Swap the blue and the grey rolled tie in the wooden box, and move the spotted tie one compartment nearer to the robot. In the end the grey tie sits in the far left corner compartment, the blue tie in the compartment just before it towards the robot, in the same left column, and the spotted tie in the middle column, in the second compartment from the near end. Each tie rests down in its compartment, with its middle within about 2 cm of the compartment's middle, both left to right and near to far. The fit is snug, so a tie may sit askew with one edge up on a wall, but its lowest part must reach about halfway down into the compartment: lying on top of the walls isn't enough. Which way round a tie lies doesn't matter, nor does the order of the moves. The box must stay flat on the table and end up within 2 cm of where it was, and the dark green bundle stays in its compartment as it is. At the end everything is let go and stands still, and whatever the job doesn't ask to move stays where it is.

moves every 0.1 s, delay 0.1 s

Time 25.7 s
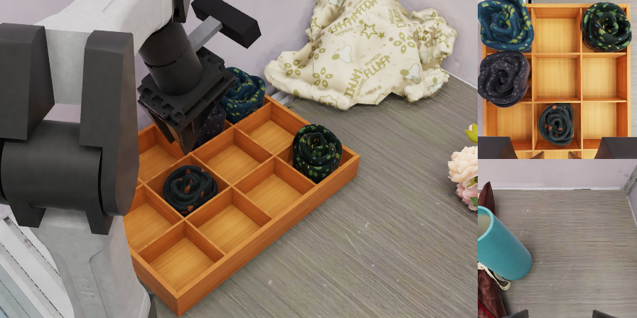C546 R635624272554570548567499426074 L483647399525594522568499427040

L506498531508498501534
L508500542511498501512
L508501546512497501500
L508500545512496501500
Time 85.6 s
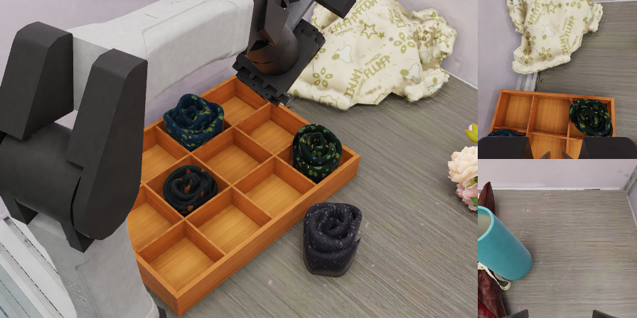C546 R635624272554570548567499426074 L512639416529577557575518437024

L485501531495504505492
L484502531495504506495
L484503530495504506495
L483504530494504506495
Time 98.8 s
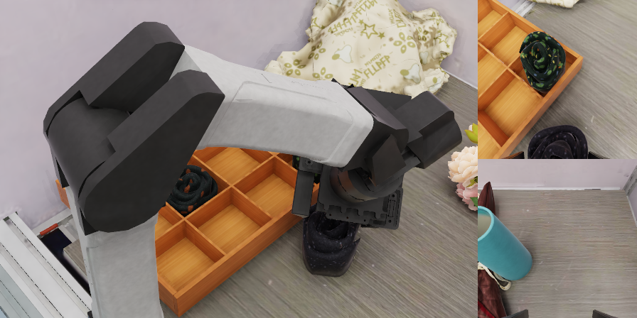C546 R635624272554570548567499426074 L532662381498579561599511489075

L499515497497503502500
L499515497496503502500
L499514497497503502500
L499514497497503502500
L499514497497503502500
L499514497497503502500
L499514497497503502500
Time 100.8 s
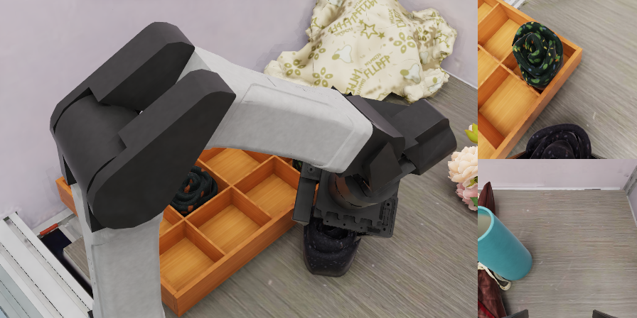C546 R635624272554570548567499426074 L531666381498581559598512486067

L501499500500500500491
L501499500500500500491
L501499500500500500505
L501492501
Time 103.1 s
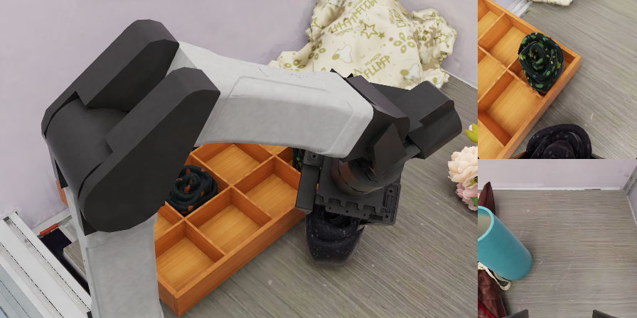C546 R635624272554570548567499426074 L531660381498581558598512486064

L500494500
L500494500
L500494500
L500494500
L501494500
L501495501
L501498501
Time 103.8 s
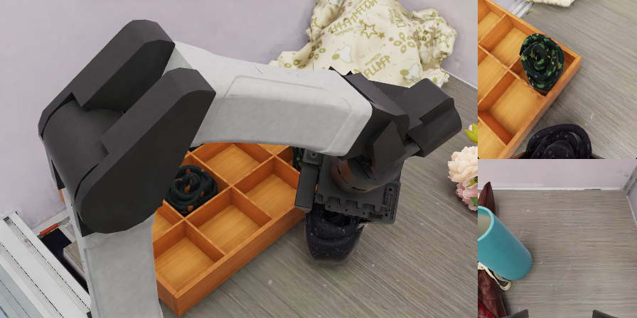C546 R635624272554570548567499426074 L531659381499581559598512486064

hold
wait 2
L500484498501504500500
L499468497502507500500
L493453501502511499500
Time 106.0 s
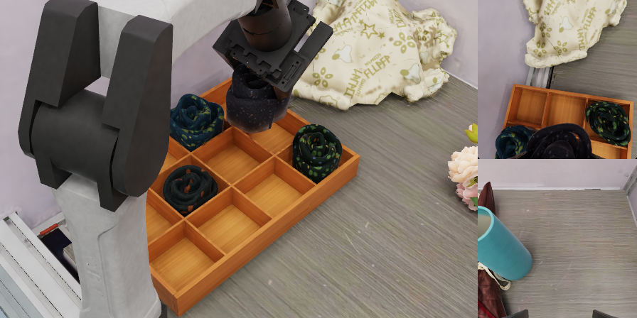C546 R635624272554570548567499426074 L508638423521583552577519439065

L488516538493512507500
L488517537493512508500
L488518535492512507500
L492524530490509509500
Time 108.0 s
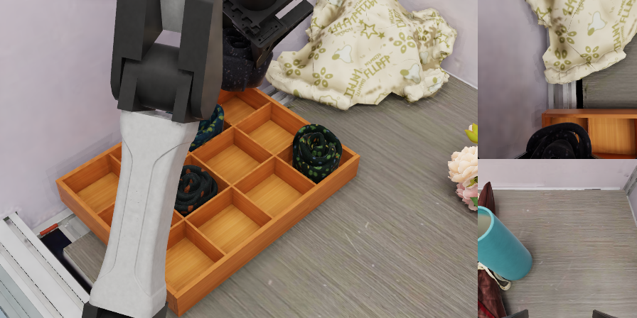C546 R635624272554570548567499426074 L504645447514592537564520426065

L500519500497499504500
L500518500497499504500
L500519500497499504500
L500518500497499504500
L500518500497499504500
L500518500497499504500
L500519500497499504500
L500518500497499504500
L501518500497499503500
L501518500496500503500
L502518500496500503500
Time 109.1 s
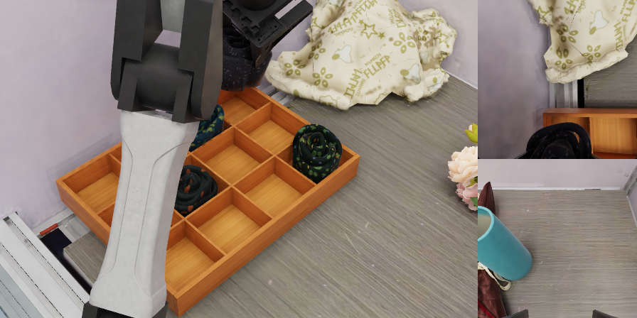C546 R635624272554570548567499426074 L503645447513592538564521426065

L501518498498501501500
L500515497499503500500
L500516497
L501509500502502499500
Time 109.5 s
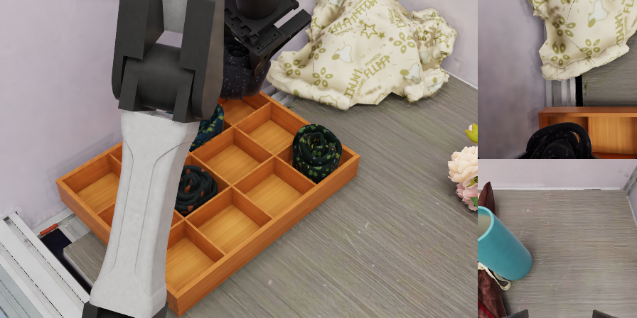C546 R635624272554570548567499426074 L502651445512594532563518425064

L503500505505501498500
L503496506505501498500
L503493506505501498500
L503493505504501498500
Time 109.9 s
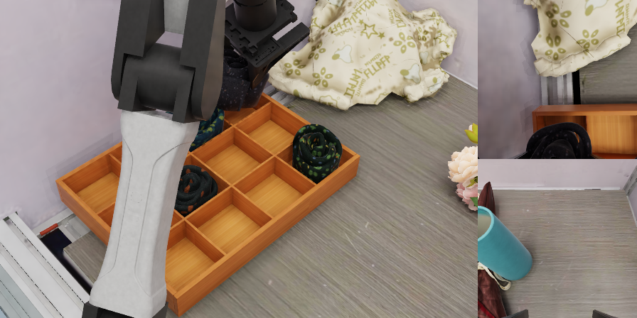C546 R635624272554570548567499426074 L502653445512594532563518424064

L503493504504501498500
L503493504504501498500
L503493504504501498500
L503493504504501498500
L503493504504501498500
L502494503503501498500
L502496502
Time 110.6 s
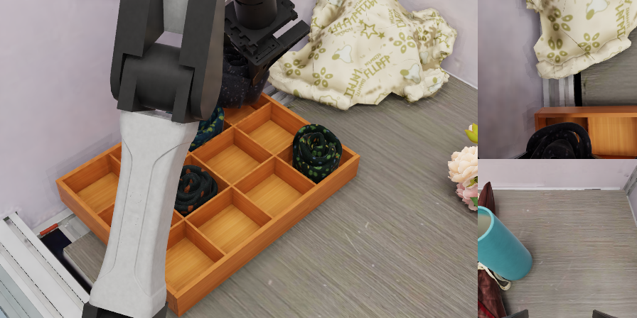C546 R635624272554570548567499426074 L503652446513593535562520424064

L502499501
hold
hold
hold
hold
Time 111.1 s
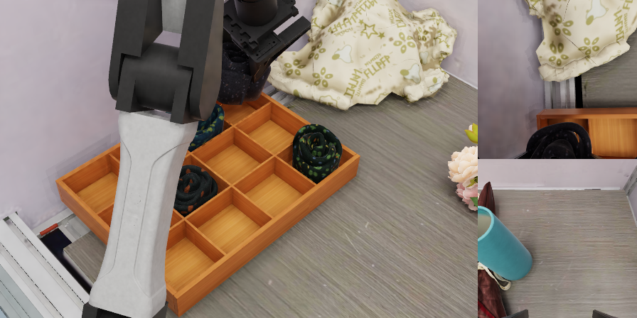C546 R635624272554570548567499426074 L503651446514592536562520424064

hold
hold
hold
L498503500501499499500
L497505501503499498500
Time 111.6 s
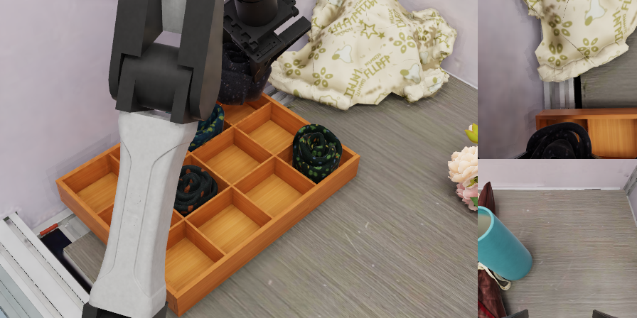C546 R635624272554570548567499426074 L503651446514592536562520424064

L497507500504500497500
L500506502506500496500
L499507503508499494500
L498510503508498492500
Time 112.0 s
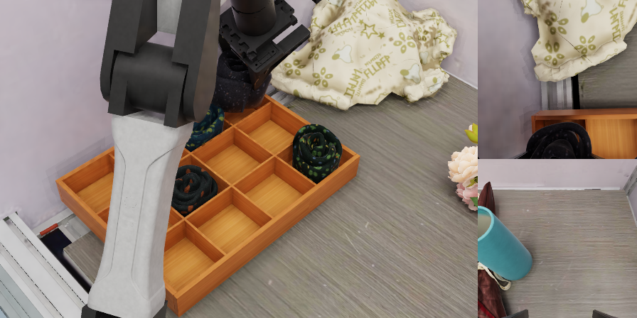C546 R635624272554570548567499426074 L503653445517591539562521425064

L497514502508498491500
L496517502507498491500
L496518501505498493500
L497515501504498494500
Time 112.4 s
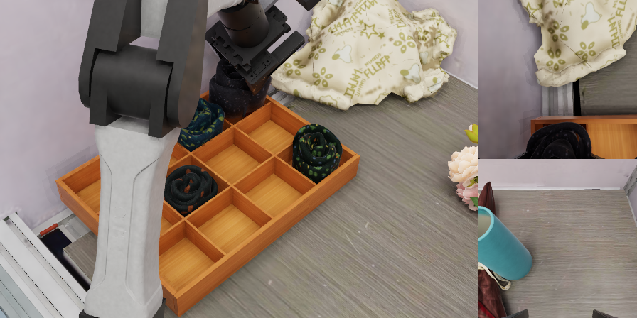C546 R635624272554570548567499426074 L503657445526584547564522426064

L496509501502498496500
L496506501502498496500
L496507500502498497500
L496509500
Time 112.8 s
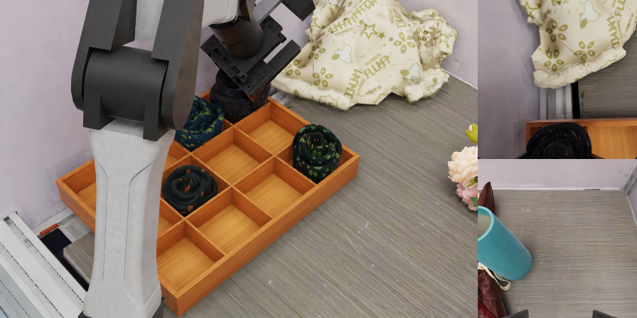C546 R635624272554570548567499426074 L503659445529581550564522427064

L497511500499498500500
L497510500497498500500
L497510500497498500500
L497510500497498500500
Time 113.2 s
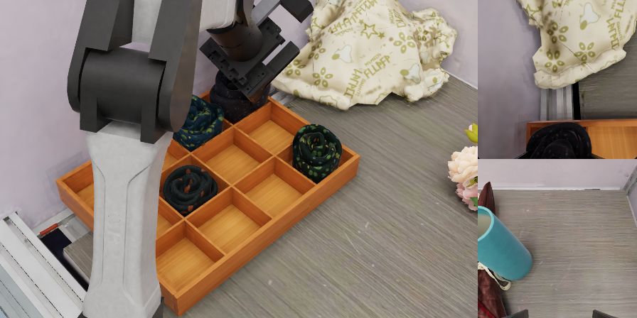C546 R635624272554570548567499426074 L503659445530580551564523427064

L497510500497498500500
L497510500497498500500
L497510500497498500500
L497510500497498500500
L497510500497498501500
L497509500497498501500
L497509500498498501500
L498509500498498501500
L498509500498498501500
L498509500498498501500
L498509500498498501500
L498509500498498501500
L498509499498498501500
L498508499
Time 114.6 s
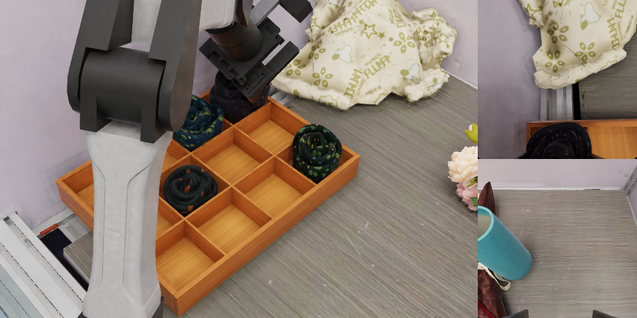C546 R635624272554570548567499426074 L503660445530580551565522427064

L498507499
L499507499
L499506499
L499506499
L499506499
L499506499
L499506499
L499505498
L499505498
L499504498
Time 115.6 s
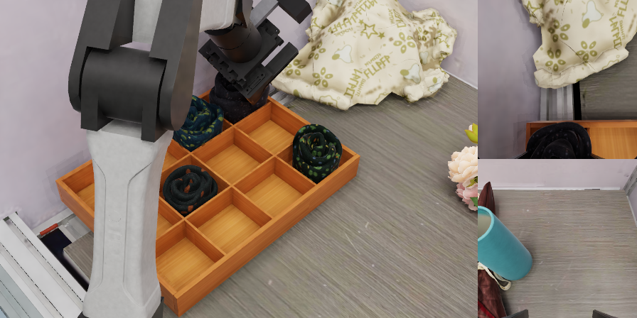C546 R635624272554570548567499426074 L503661445530581551565522428064

L499504498
L499504498
L499504498
L499504498
L499504498
L499504498
L499503498
L499504498
L499503498
L499505499
L499506499
L499507500
L499509500
L499508500
L499508500
L499508500
L499508500
L499508500
L499508500
L499508500
L499508500
L499508500
L499508500
L499508500
L499508500
L499508500
L499510500
L499512500
L499514500
L499516501
L499516500
L498516500
L498516500
L499516500
L498516500
L498516500
L499516500
L499516500
L499515500
L499515500
L498515500
L498515500
L499516499
L499515500
L498515499
L499507500
L501499501501500500500
L500499501501500500514
L500499501501500500511
L501499501501500500508
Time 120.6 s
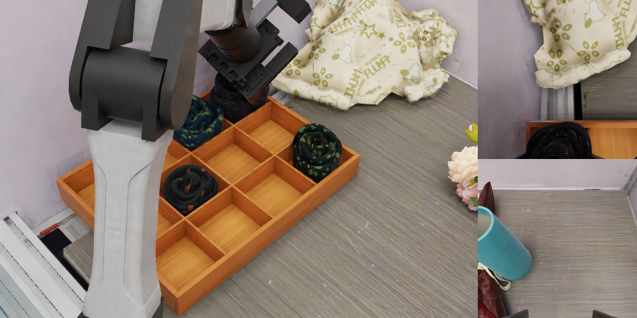C546 R635624272554570548567500426074 L502661446529580552567522429075

L502500499
L502500499
L502500499
L504488498
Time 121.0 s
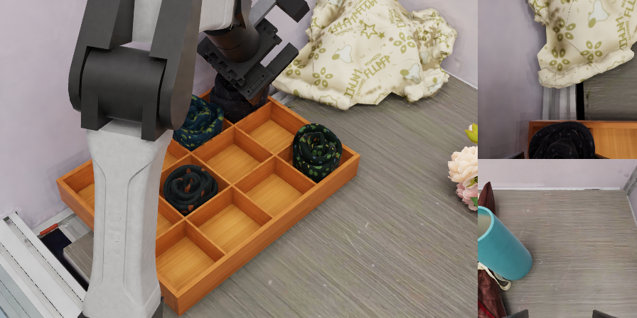C546 R635624272554570548567500426074 L502661446529580552567522429074

L506476497502501500500
L507464495
L507453494
L509443492
L511437491503502499500
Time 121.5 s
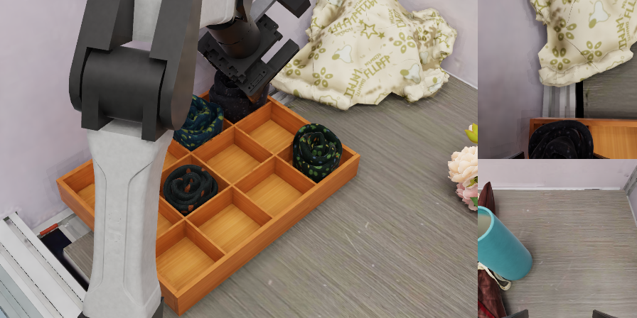C546 R635624272554570548567500426074 L502657445526582550568521430074

L510447493504503498500
L507460493504503498500
L504472492503503499500
L504473493503503499500
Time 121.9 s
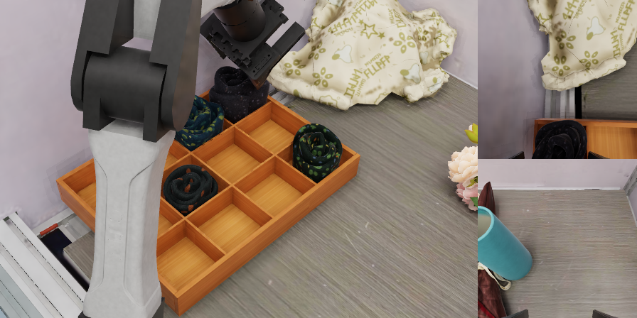C546 R635624272554570548567500426074 L503653445526583550568520430074

L505472495504503499500
L505471496505503498500
L505470497506503498500
L506470497506503498500
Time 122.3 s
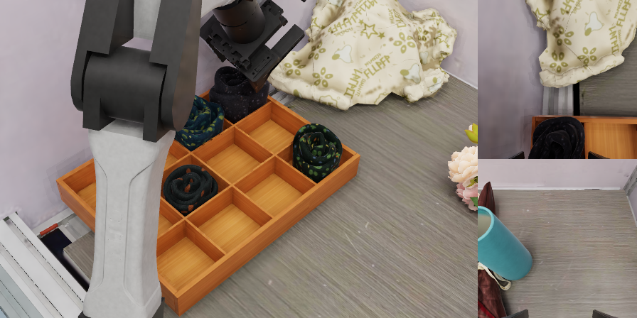C546 R635624272554570548567500426074 L503653444526583549568520429074

L506470497506503498500
L505470497506503498500
L506470497506503498500
L506470497506503498500
L506470497506503498500
L506470497506503498500
L505470497506503498500
L505471497506503498500
L505473498505503498500
L504477499505503499500
L504480499504503499500
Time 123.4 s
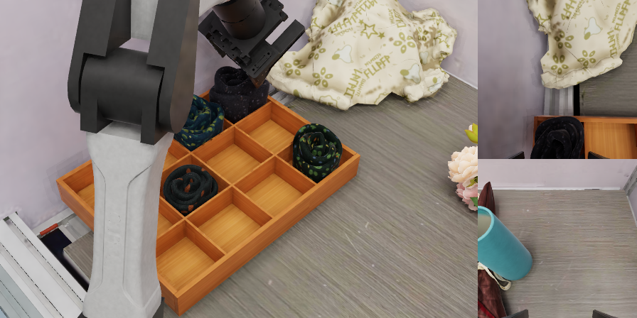C546 R635624272554570548567500426074 L503651444527583550568521430074

L504480499504503499500
L504480499504503499500
L504480499504503499500
L504480500504502499500
L505480500504502499500
L505479500505503499500
L505479500505503499500
L505479501505503498500
L504480501505503499500
L500500500500500500500
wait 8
L503490500502502499500
L506481499504503499500
L506476499505504498500
L506472499506504498500
L505475500506504498500
L504479501505503498500
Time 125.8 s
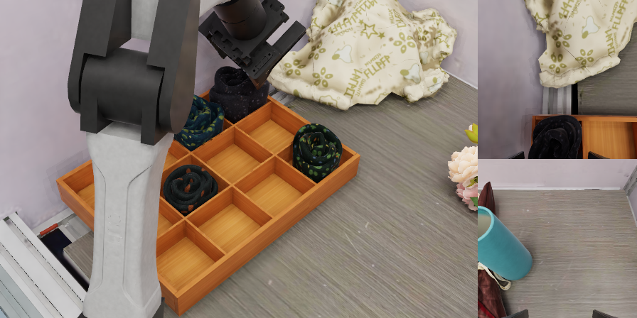C546 R635624272554570548567500426074 L503650443527583550568520429074

L504484501504502499500
L503486501503502499500
L504486501503502499500
L504486501503503499500
L503486501503502499500
L503486501503502499500
L504486501503502499500
L504486501503503499500
L503486501503503499500
L504486501503502499500
L503486501503502499500
L503486501503502499500
L504486501503502499500
L504486501503503499500
L503486501503503499500
L496482492503503499500
L489477482502503499500
L479477472499501501500
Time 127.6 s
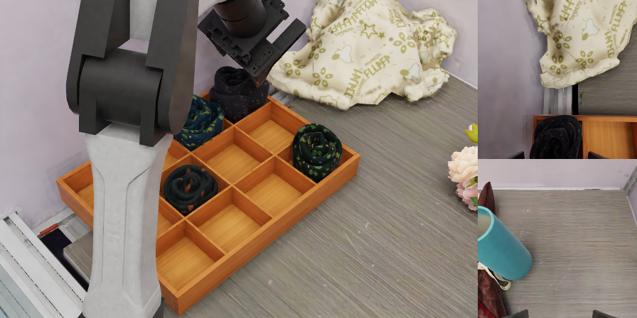C546 R635624272554570548567500426074 L503649442527582550568521429074

L474480465495500503500
L477486473495500503500
L477494473493500504500
L479499473492501504500
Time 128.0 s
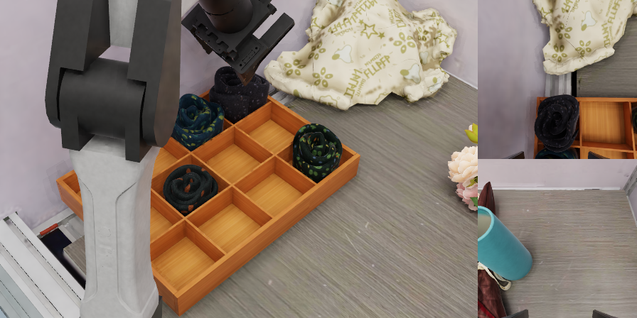C546 R635624272554570548567500426074 L497644436524584548569519431074

L479499473492501505500
L482495478495501504500
L484493481496501503500
L486493483497501503500
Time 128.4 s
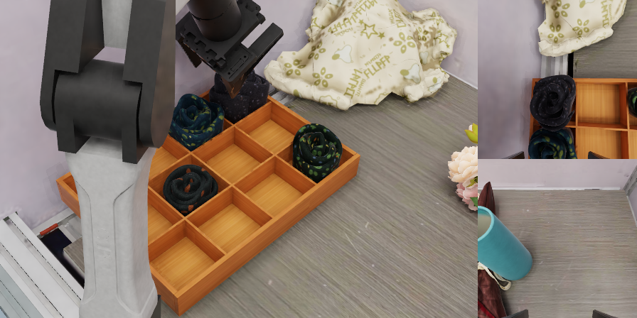C546 R635624272554570548567500426074 L493645431522588542570516430074

L486493484497501503500
L486493485498501503500
L486493486498501503500
L488492488499501503500
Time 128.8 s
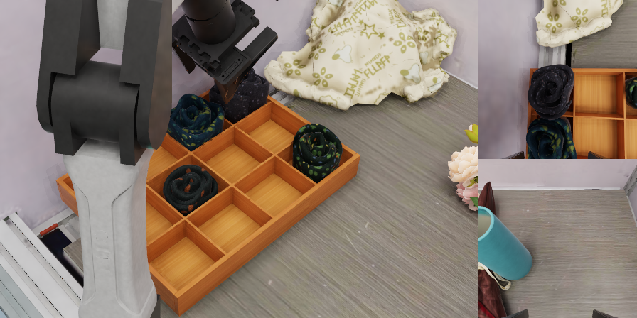C546 R635624272554570548567500426074 L491645428520590538570514430074

L492494493
L496495497501502501500
L497494499
L497494499
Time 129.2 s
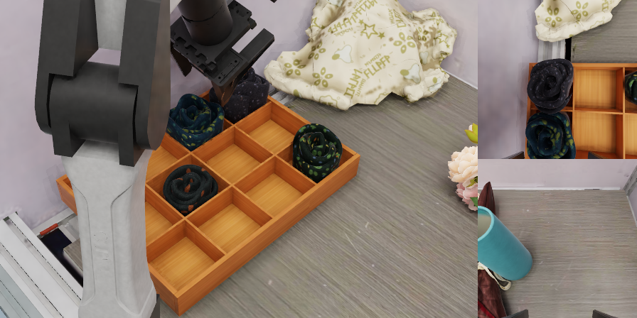C546 R635624272554570548567500426074 L490645426519591537570513430074

L497494499
L497494499
L497494499
L497494499
L497494499
L497495499
L498497499
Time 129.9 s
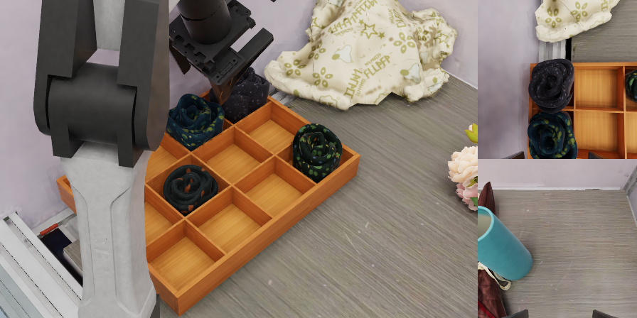C546 R635624272554570548567500426074 L489644427519591537569514429074

hold
hold
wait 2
L496497485498500499500
L492494470497500497500
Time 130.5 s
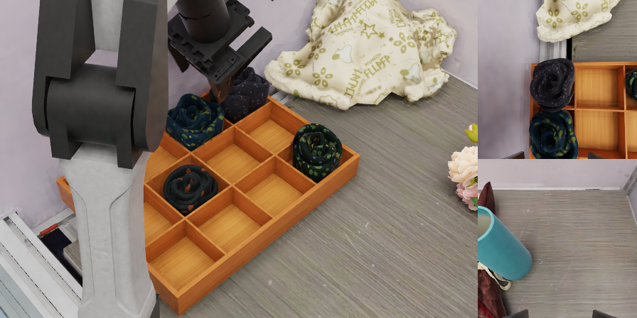C546 R635624272554570548567500426074 L489644426519591538569515429074

L491493465496500497500
L492492462495501495500
L496495466495502494500
L498500467493502494500
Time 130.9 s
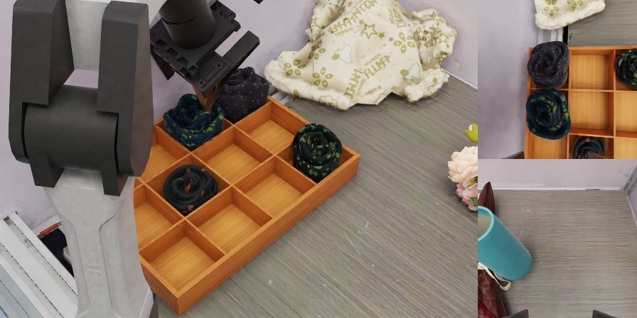C546 R635624272554570548567500426074 L484639416520591537570513430074

L500503473493502495500
L502502478494502495500
L503503481495502495500
L502502482496502495500
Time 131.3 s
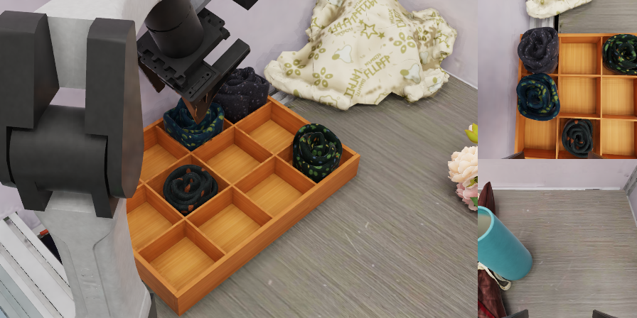C546 R635624272554570548567500426074 L482639409523592533570508430074

L503502484496502496500
L503502487497502496500
L504502488497502496500
L503503490497502496500
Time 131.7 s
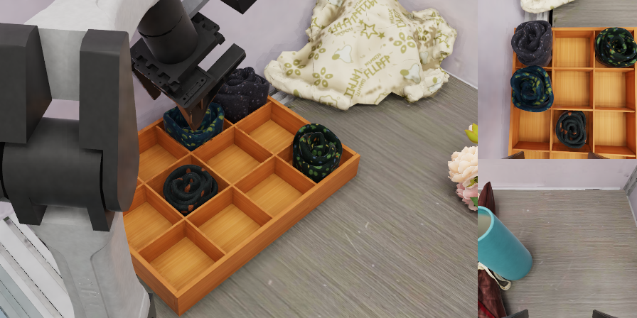C546 R635624272554570548567500426074 L481638405524592532570506429074

L505504495497501497500
L506505501498501497500
L506505502498501497500
L506505502498501497500
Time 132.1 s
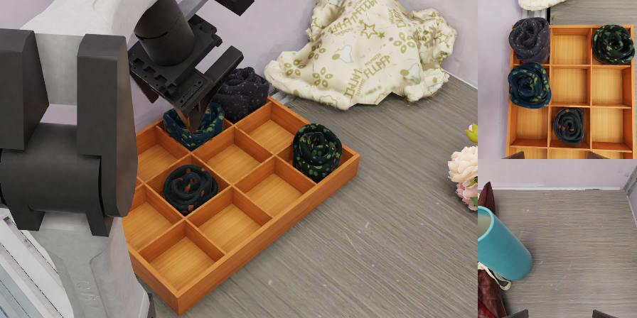C546 R635624272554570548567500426074 L481638404525592531570505429074

L506505502498501497500
L506505502498501498500
L506505502498501498500
L505505502
L505505502
L505505502
L504505502
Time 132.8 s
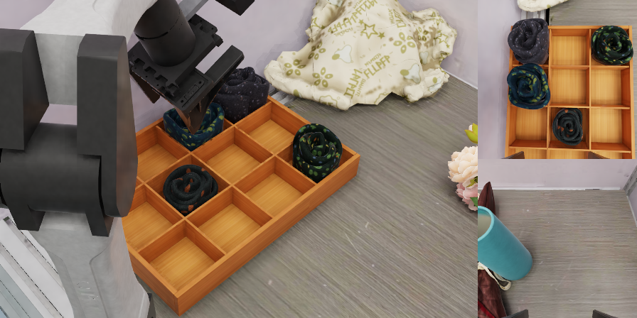C546 R635624272554570548567500426074 L481638404526592531570504429074

L503505502
L503505502
L502504502
L502503502
hold
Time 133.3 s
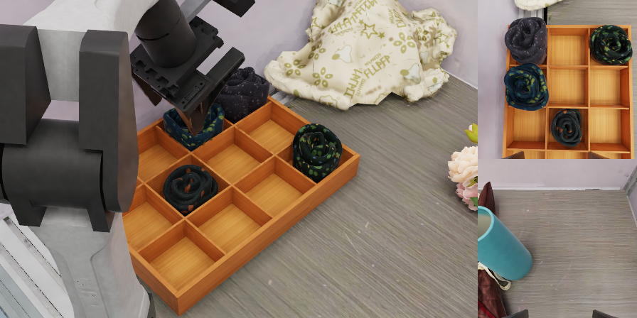C546 R635624272554570548567500426074 L482639404526592529570503428074

hold
hold
hold
hold
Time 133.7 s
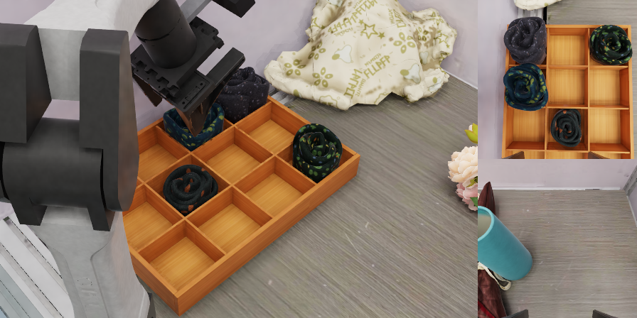C546 R635624272554570548567500426074 L482639404526592529570502428074

hold
hold
hold
hold
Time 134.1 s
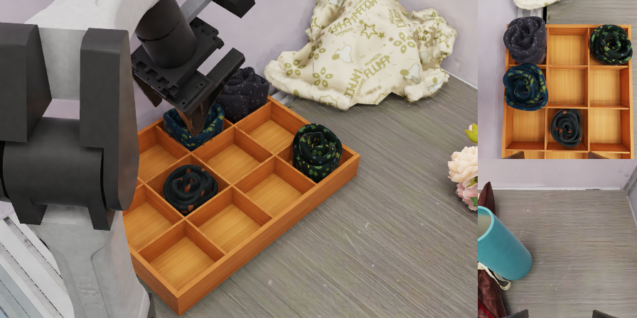C546 R635624272554570548567500426074 L482639404526592529570502428074

hold
hold
hold
hold
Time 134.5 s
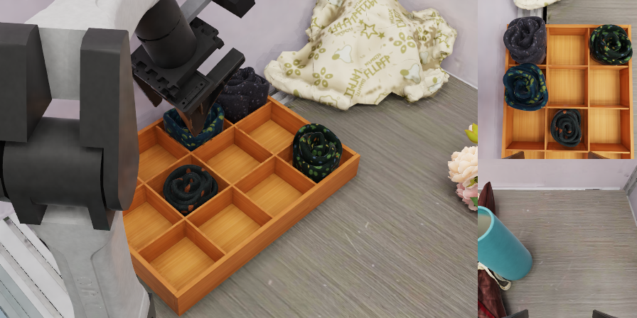C546 R635624272554570548567500426074 L482639404526592529570502428074

done
